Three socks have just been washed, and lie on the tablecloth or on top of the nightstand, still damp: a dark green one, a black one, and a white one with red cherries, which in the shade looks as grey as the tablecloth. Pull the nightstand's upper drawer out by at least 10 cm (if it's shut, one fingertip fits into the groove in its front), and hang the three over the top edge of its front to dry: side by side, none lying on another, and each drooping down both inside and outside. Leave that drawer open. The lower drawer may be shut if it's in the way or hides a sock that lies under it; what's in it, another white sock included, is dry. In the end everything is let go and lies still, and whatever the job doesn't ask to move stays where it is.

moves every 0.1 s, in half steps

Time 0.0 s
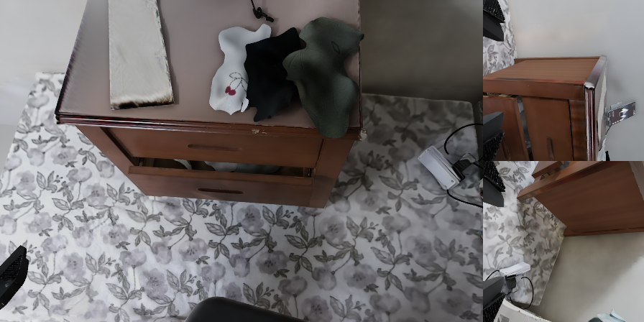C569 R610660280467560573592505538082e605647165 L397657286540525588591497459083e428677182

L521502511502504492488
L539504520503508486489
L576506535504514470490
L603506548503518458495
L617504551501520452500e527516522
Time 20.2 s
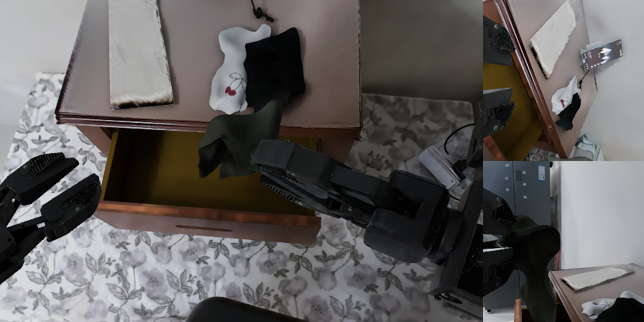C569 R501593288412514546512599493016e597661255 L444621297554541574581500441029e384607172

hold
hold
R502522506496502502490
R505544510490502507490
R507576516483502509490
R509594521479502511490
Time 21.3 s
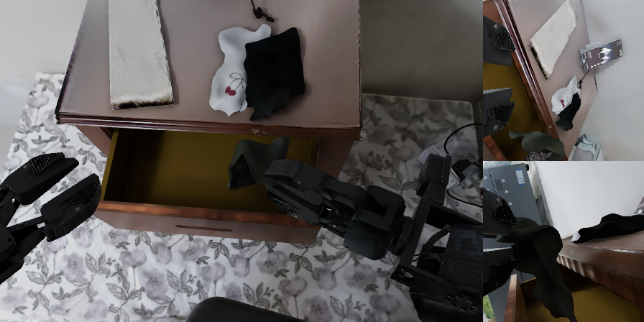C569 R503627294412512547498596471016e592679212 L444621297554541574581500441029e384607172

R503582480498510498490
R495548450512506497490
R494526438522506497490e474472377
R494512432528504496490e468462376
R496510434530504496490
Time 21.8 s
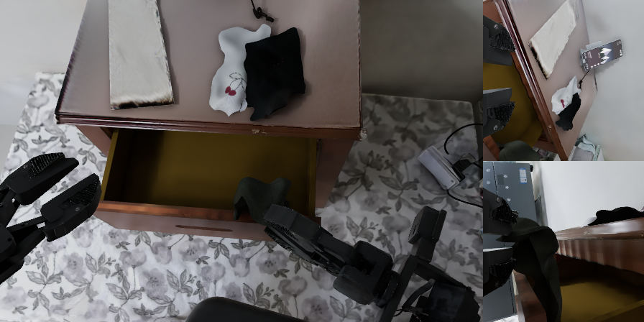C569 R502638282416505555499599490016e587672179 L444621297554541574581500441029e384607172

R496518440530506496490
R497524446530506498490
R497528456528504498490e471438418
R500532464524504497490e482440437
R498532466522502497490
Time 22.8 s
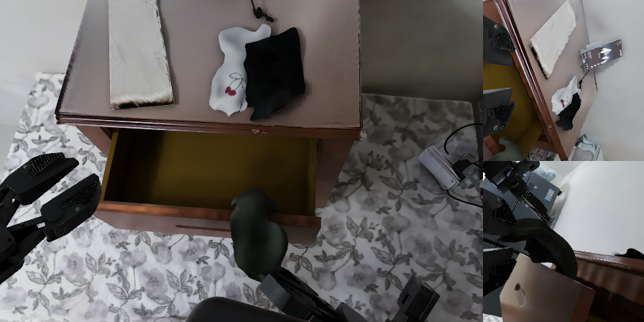C569 R501651265420478556504591542016e573651151 L444621297554541574581500441029e384607172

R500542498528506502490e508508507
R500552504532508502490e519524519
R496554506530506504490
R499552514528506504490
R501546520524506503490e506548540
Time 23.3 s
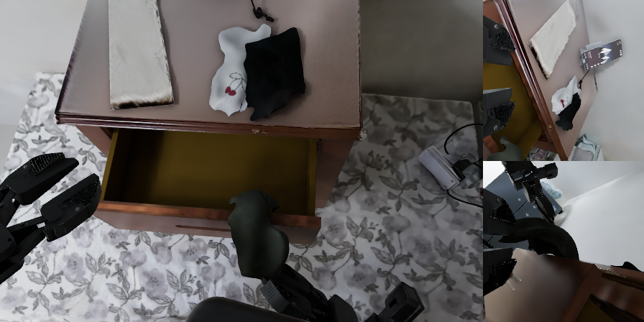C569 R501663266424461552506575566016e572657155 L444621297554541574581500441029e384607172

R501542522520506501490e521544543
R499526510510502501490
R498510504
hold
hold
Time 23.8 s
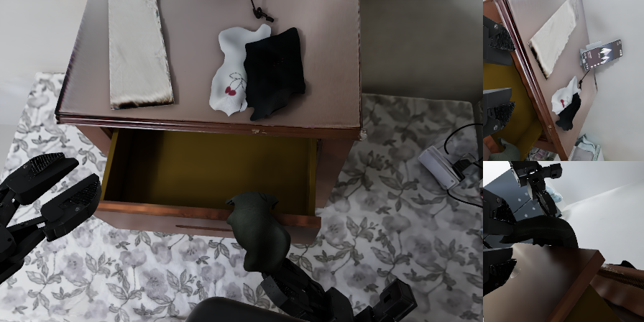C569 R501667268425457551507571570015e574662160 L444621297554541574581500441029e384607172

hold
hold
hold
hold
hold
hold
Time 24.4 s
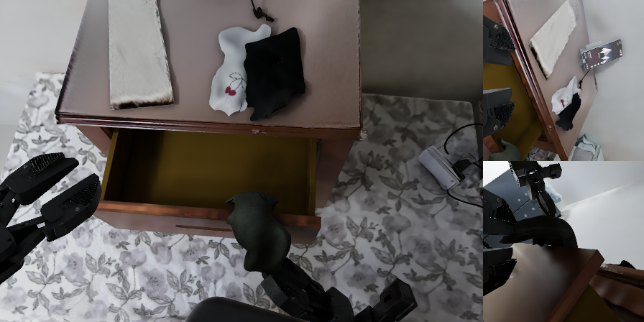C569 R501667268426457551507571570015e574662160 L444621297554541574581500441029e384607172

R506488504494502502490
R512474505488506505490
R518466507488508507490e533476488
R523466509491510511490e538478494
R516492507509510509490
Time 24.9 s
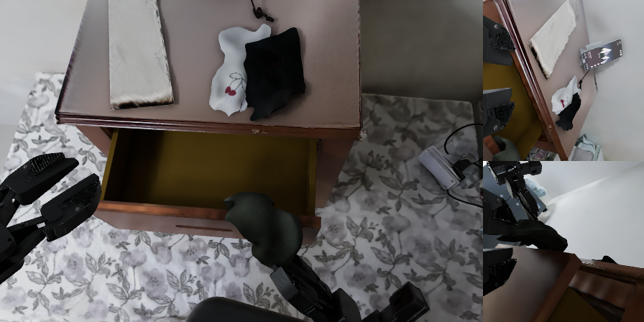C569 R505661271431457558507576564015e578659158 L444621297554541574581500441029e384607172

R512518505522508507490
R506534508522506503490e498540538
R502532506520504499490e513536541
R498518500512500499490
R498508500
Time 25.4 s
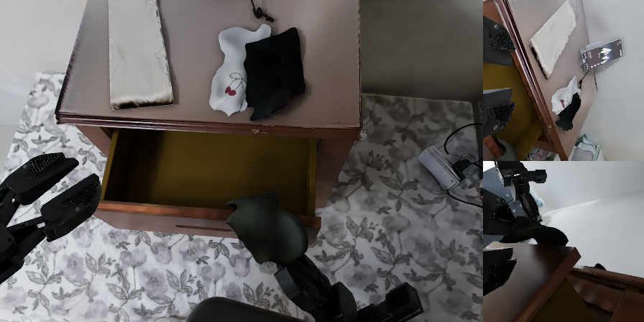C569 R507666272435445553508564576015e577666165 L444621297554541574581500441029e384607172

hold
hold
hold
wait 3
R500500500500500500522
R500500500500500500522
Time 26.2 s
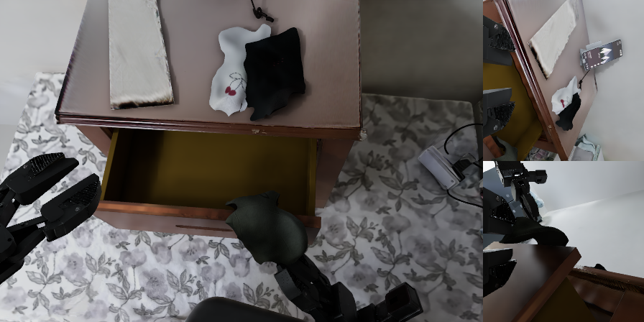C569 R507666272435445553508564576023e577666165 L444621297554541574581500441029e384607172

R502500498500500500518e525500509
R502502498500500500507e531500512
R515512487
R533520476
R542528471
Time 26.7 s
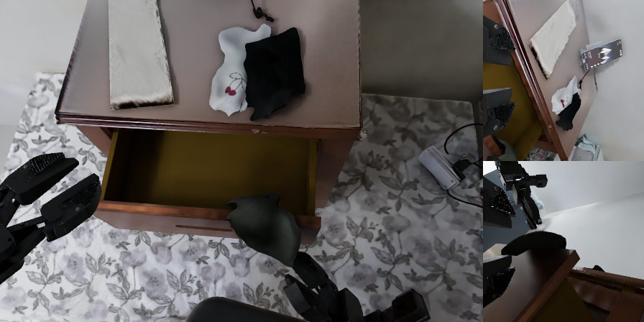C569 R511668268436444552507563577035e582664165 L444621297554541574581500441029e384607172

R542528471
R525518484
R510508495
R504500500
R504500500
R504500502
R504500502
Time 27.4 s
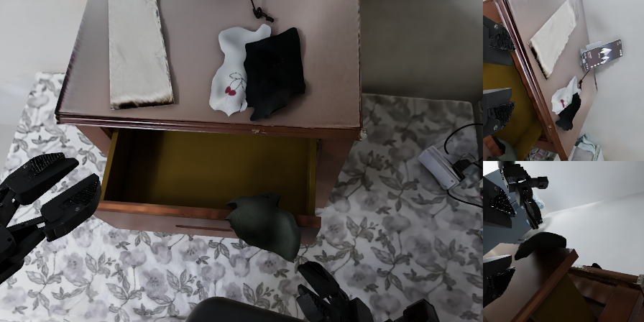C569 R515671265435445553508564577035e584662163 L444621297554541574581500441029e384607173

hold
hold
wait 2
R520502493 L521496511504510502505
R539504484 L543494519506522504505
R570510470 L578494533508536507500
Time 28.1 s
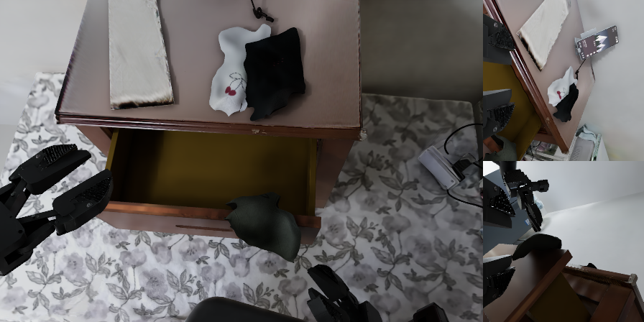C569 R521671263436444553507564577035e587660163 L451620300561539569574504433032e380607182

R594514460 L603490544513548511500
R580516467 L617490543513550511500
R555512477 L615490543511544511500
R527506488 L615494541509538511500
R508504496 L615492539509532511500
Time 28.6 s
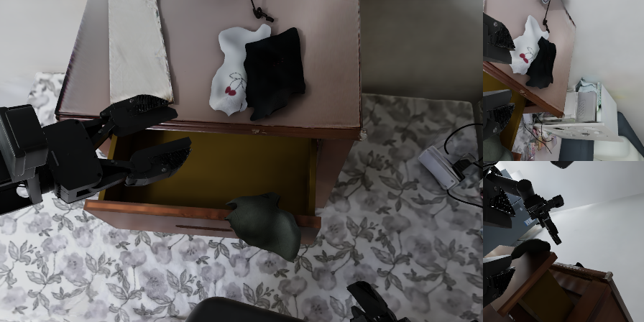C569 R536673257436445553508564576035e594653161 L480618311579542545542518411033e372607224

L617504539507526512500
L619512539507524510500
L588522529504516506500
L557528521502506502500e529500554
L523518513e511496521
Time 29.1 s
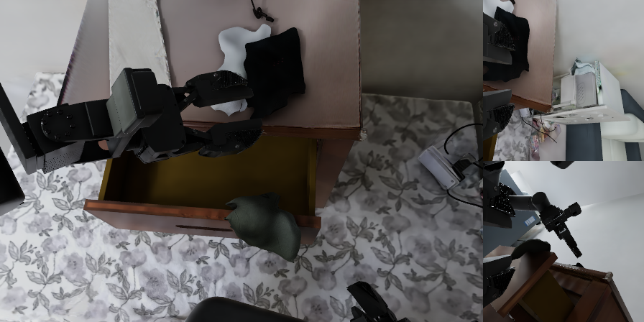C569 R536673257436445553508564576035e594653161 L502623318582545536528524407033e381609253

L506506504
L498496504
hold
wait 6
L517508511490500503505
L533514520482500505505
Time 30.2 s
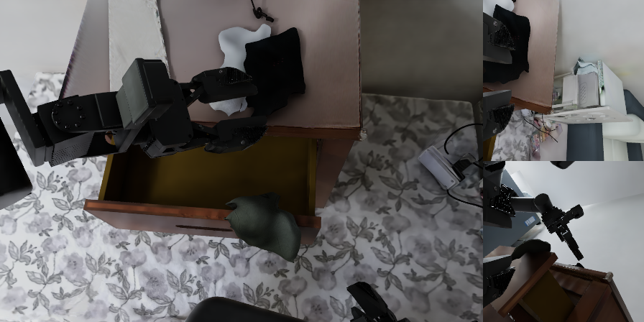C569 R536673257435445553508564576035e594653161 L504624320581547534528521406035e383609257

L546526523478500505500
L546534525476498505500
L529542514482500503500
L514542503490500501500
L504534492496500500500
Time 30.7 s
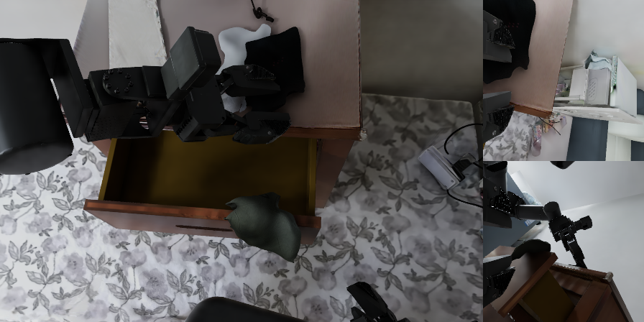C569 R536673257435445553508564576035e594653161 L511632324580554528528509404037e391609267

L501524482500500502500
L499516476514500505500
L500516472525502509500
L502516466539502514500
L502518464551502517500
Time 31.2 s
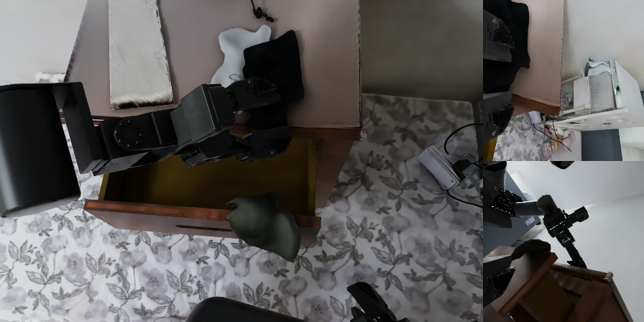C569 R536673257435445553508564576035e594653161 L511633320575550543528535411038e389610265

L502520462555504519500
L500522466555502519500
L500524470539502516500
L500524474525502513500e500496500
L501518484510502507500e500494500
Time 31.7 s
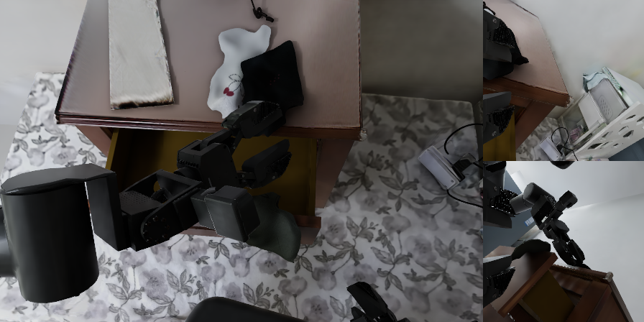C569 R536673257435445553508564576035e594653161 L511634316570538561522570432039e387610263

L501516486
L501514490
L501514490
L501514490
L501514490
L502512492
L502512492
L502512492
L502510492
L502510492
L502512492
L502512492
L500510492
L500510492
L502510494
L502510494
L502510494
L502510494
L502510494
L502510494
L502510494
L502510494
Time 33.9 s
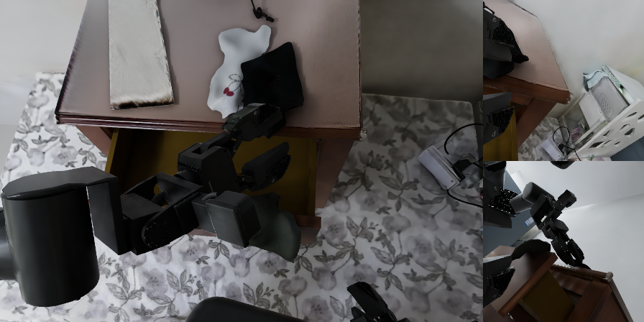C569 R536673257435445553508564576035e594653161 L511635315570538561521570432040e387610262

L502510494502508500500
L500510494506514500500
L496510496510518497500
L496508496512520497500
L492508498514522497500
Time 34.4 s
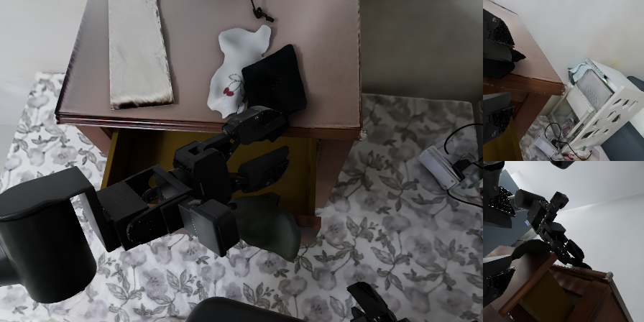C569 R536673257435445553508564576035e594653161 L512635313580531552511576436040e381614254

L492508502516524497500
L489506509518522497500
L489504511520522497500
L489504511520524497500
L489504511520524497500
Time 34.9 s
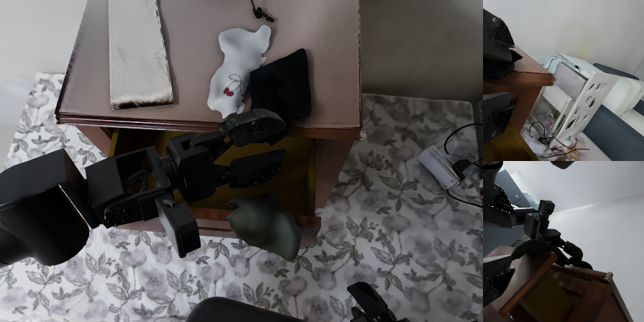C569 R536673257435445553508564576035e594653161 L511636312591522534499586449040e378617247

L489502511518520497500
L491502513514516497500
L493502512508508500500
L495502512
L495500510
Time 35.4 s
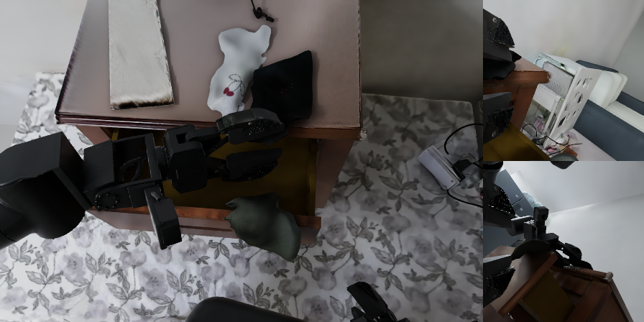C569 R536673257435445553508564576035e594653161 L511636312595518526495589455040e378619248

L495500510
L495500510
L495500510
L496500508
L498500504
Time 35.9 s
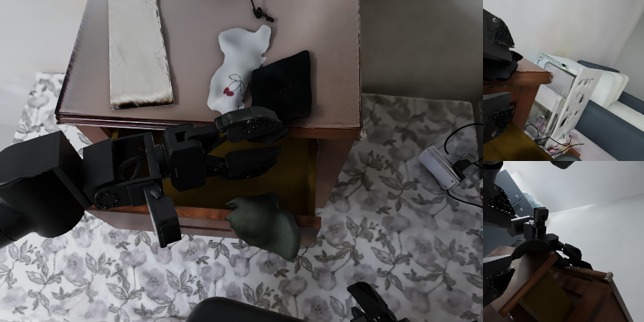C569 R536673257435445553508564576035e594653161 L510636313595518526495590456040e378619248

hold
L498490506500498500492
L498480508500498500492
L500478506502500500484
L502476504502502498484
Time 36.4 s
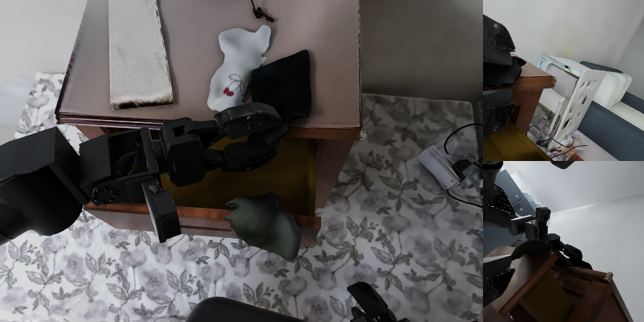C569 R536673257435445553508564576035e594653161 L510635315594519528495590456028e378618248

L502482502502502498484
L502484498502502498485
L502490496500500498487
L502492498500500500488
L502492498502500500489
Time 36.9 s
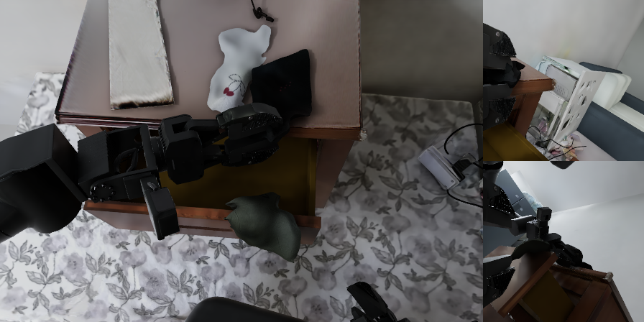C569 R536673257435445553508564576035e594653161 L510634315594519527495590456017e378618249

L502490498502502498493
L502494498500502498493
L502496500500500500493
L502498498
L502498496
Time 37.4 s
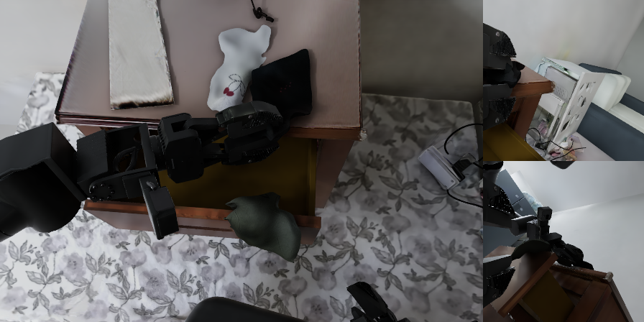C569 R536673257435445553508564576035e594653161 L510633315594518527496590456017e378618249

hold
hold
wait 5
L500480496
L499460490
L499440484
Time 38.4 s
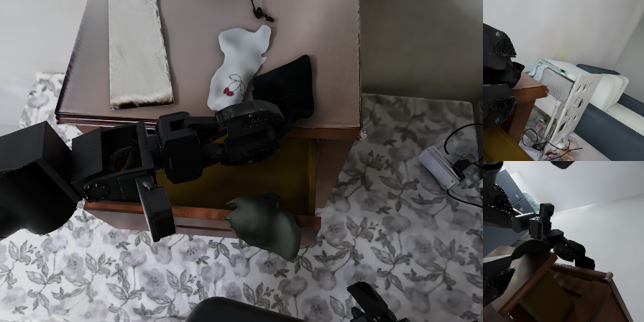C569 R536673257435445553508564576035e594653161 L510629313595518527495590456017e378617248

L497432476
L498426466
L498426460500500500490
L491430450
L485434447500500500490
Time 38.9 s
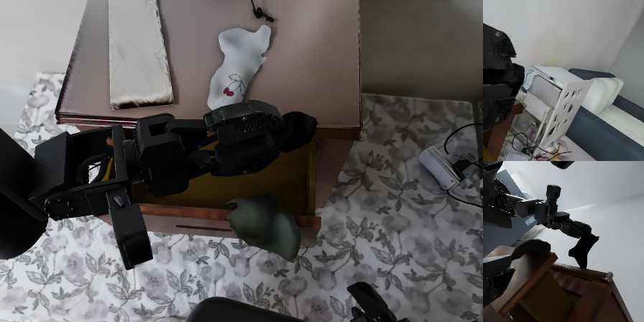C569 R536673257435445553508564576035e594653161 L509610302595519526495589454017e375611240

L451452457
L422466467
L403484484502496498490
L399494490504496498490
L398506500502496500490
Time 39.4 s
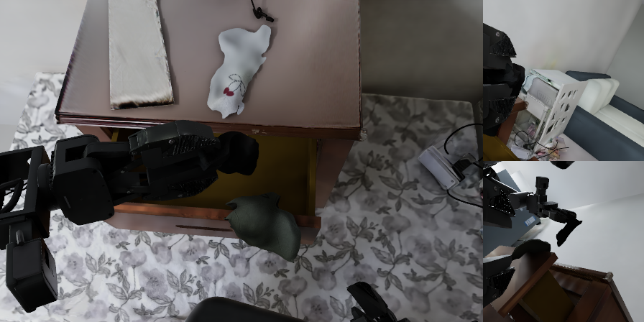C569 R536673257435445553508564576035e594653161 L488604294595517525495590457017e371609218

L400510504502498500490
L418512507
L434512508502496500490
L466508506
L486506507
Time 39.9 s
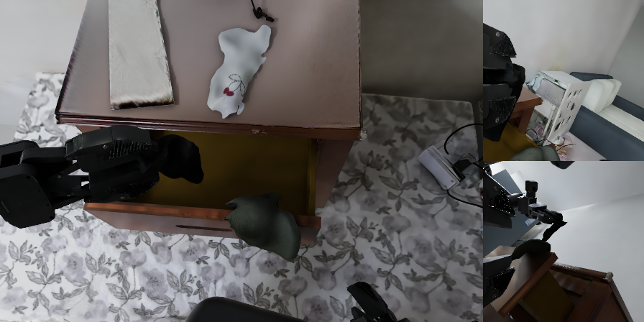C569 R536673257435445553508564576035e594653161 L473605294595517527496591459017e371610207

L498504502
L498504502
L498504502
L498504502
hold
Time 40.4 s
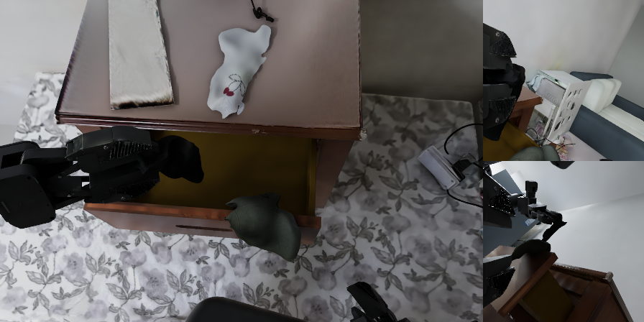C569 R536673257435445553508564576035e594653161 L473606294595517527496591458017e371610207

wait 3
L500522502
L500546504498500500490
L500576502494500500490
L500594502494500500490
L500602500494500500490
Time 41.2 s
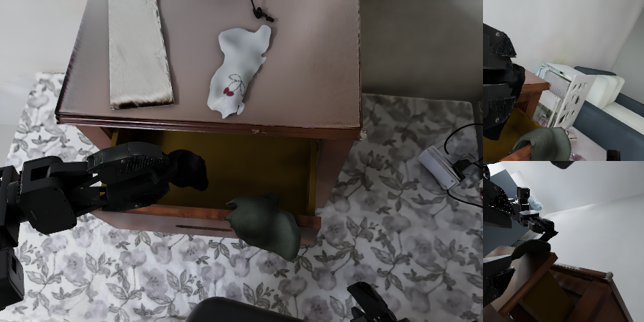C569 R536673257435445553508564576035e594653161 L473622295594518528496590457017e371610208

L502600500494500500490
L502592492498500500490
L501582484502502500490
L500556464518502499490
L497534450532502496490
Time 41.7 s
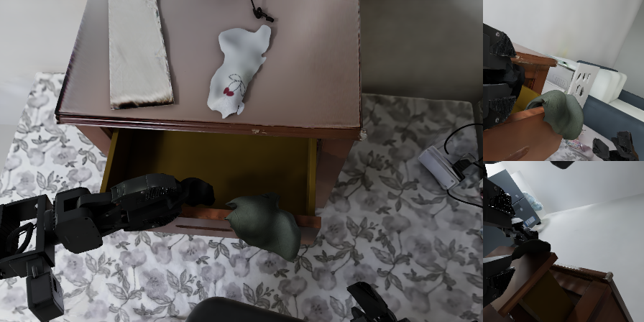C569 R536673257435445553508564576035e594653161 L472641291595514529497594465017e371612207

L497518444536502496490
L497510448538500496490
L497512456540500496490e511520449
L498518464540500498490e511526457
L500520474540500496490
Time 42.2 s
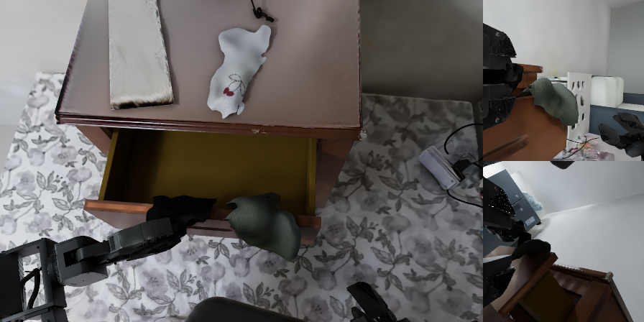C569 R536673257435445553508564576035e594653161 L471645280595499532500600501017e373615196

L501522476540500496490
L501528482542500495490
L503532488546500495490
L506534494548502495490
L504536496546502495490
